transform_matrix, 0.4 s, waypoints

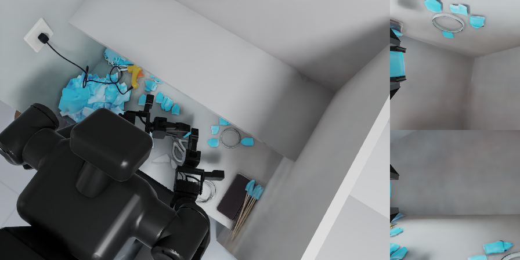R 317 -60 149, 88 45 -18, -25 9 -96, 31. L 310 -29 154, 47 -86 -20, 24 -9 97, 41. Camera 54 -233 1431, 21 13 -97, 54 -84 0
right matrix: 0.415 -0.246 0.876 0.317 -0.889 0.094 0.448 -0.060 -0.192 -0.965 -0.180 0.149; gripper: 0.031
left matrix: 0.847 0.240 0.474 0.310 0.507 -0.095 -0.857 -0.029 -0.161 0.966 -0.202 0.154; gripper: 0.041

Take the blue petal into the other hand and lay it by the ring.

right matrix: 0.410 -0.244 0.879 0.299 -0.893 0.086 0.441 -0.078 -0.183 -0.966 -0.183 0.154; gripper: 0.000
left matrix: 0.875 0.107 0.472 0.292 0.479 -0.341 -0.809 0.010 0.074 0.934 -0.349 0.160; gripper: 0.045
